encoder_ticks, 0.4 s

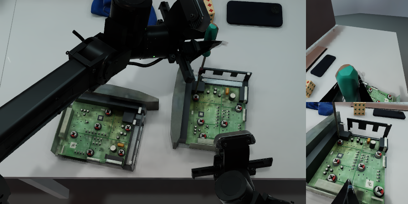R joints 59 68 9 26 46 25, 234 -142 56, 89 13 -44, 14 -99 -1, 0. L joints -38 104 91 -8 35 16, 373 -99 273, 24 -92 -31, -97 -26 2, 20. Camera 11 -2 847, 38 2 -93, 0 -100 -2
2714,2819,2148,2347,2570,2328,0,1617,3231,3083,1951,2442,2225,20

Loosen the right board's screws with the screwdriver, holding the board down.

2713,2823,2143,2327,2555,2332,0,1637,3260,3122,1913,2545,2277,0
